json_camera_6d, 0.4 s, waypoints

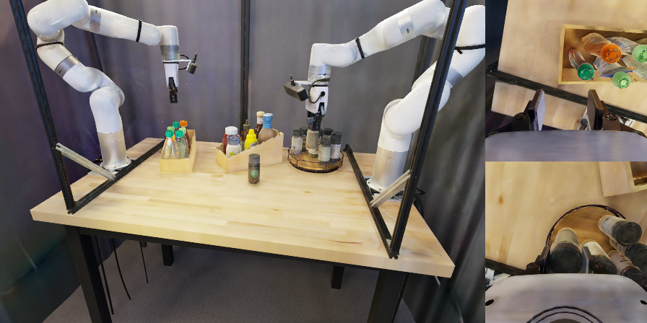R 280 -139 1127, -2 92 39, -18 -39 90, 43. L -310 -281 1290, 0 92 39, 14 38 -91, 49. Camera 502, 0 -92 -39
{"right": {"position": [0.280, -0.139, 1.127], "rotation": [-0.984, 0.055, -0.172, -0.179, -0.387, 0.904], "gripper": 0.043}, "left": {"position": [-0.310, -0.281, 1.290], "rotation": [0.990, -0.052, 0.131, 0.140, 0.384, -0.913], "gripper": 0.049}}

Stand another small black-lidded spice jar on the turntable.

{"right": {"position": [0.279, -0.090, 1.147], "rotation": [-0.984, 0.068, -0.164, -0.177, -0.375, 0.910], "gripper": 0.000}, "left": {"position": [-0.310, -0.281, 1.290], "rotation": [0.990, -0.051, 0.130, 0.140, 0.385, -0.912], "gripper": 0.049}}
